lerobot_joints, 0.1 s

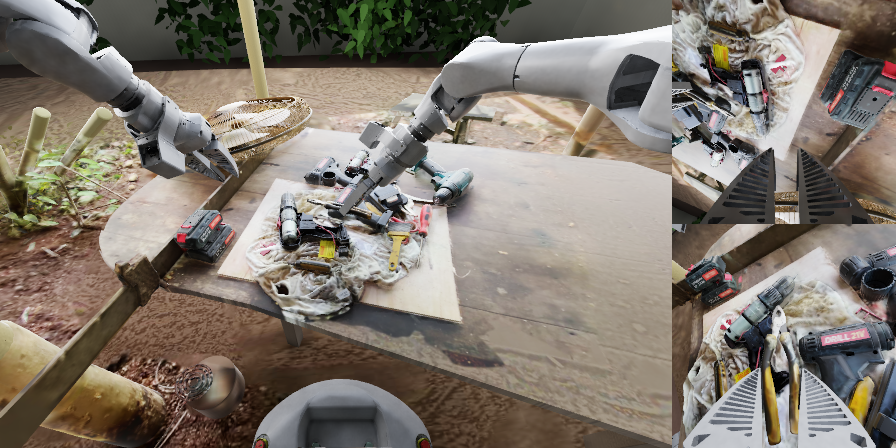R joints 46 -31 -108 -67 81 -50 45, 581 -15 90, -3 55 -83, 79 -49 -36, 49. L joints -91 69 146 -102 30 -43 -31, 577 276 194, 42 -25 -87, -6 95 -30, 29. Base. Head 0 45. Camera 47 24 559, 71 0 -71, 0 -100 0
{"right_j1.pos": 46.0, "right_j2.pos": -30.5, "right_j3.pos": -108.5, "right_j4.pos": -66.6, "right_j5.pos": 81.3, "right_j6.pos": -50.5, "right_j7.pos": 44.6, "right_grip.pos": 41, "left_j1.pos": -91.0, "left_j2.pos": 69.2, "left_j3.pos": 145.6, "left_j4.pos": -102.1, "left_j5.pos": 29.8, "left_j6.pos": -43.0, "left_j7.pos": -30.9, "left_grip.pos": 24, "forward.pos": 0.0, "left.pos": 0.0, "turn_left.pos": 0.0, "pan.pos": 0.0, "tilt.pos": 45.2}

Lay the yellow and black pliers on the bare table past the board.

{"right_j1.pos": 47.1, "right_j2.pos": -30.7, "right_j3.pos": -108.3, "right_j4.pos": -67.1, "right_j5.pos": 81.6, "right_j6.pos": -51.5, "right_j7.pos": 44.9, "right_grip.pos": 31, "left_j1.pos": -91.0, "left_j2.pos": 69.2, "left_j3.pos": 145.6, "left_j4.pos": -102.1, "left_j5.pos": 29.8, "left_j6.pos": -43.0, "left_j7.pos": -30.9, "left_grip.pos": 25, "forward.pos": 0.0, "left.pos": 0.0, "turn_left.pos": 0.0, "pan.pos": 0.0, "tilt.pos": 45.1}
